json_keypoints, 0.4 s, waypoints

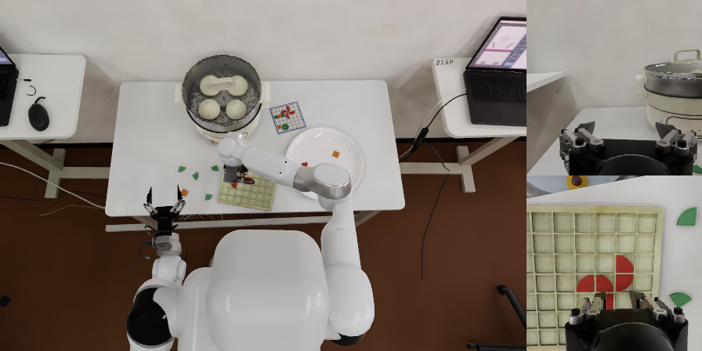R 486 80 19, 5 -1 -100, 15 99 0, 37. L 380 319 194, 97 15 -18, 14 -99 -8, 90. Camera 49 -21 1396, 30 0 -95, 2 -100 1
{"right": {"points": [479.7, 80.4, 138.5, 482.0, 51.6, 18.7, 490.6, 107.5, 18.7]}, "left": {"points": [263.1, 301.1, 214.8, 387.3, 264.6, 188.9, 372.3, 373.4, 198.2]}}

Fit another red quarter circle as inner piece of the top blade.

{"right": {"points": [488.1, 81.0, 141.9, 490.7, 53.2, 22.0, 499.0, 107.4, 22.2]}}
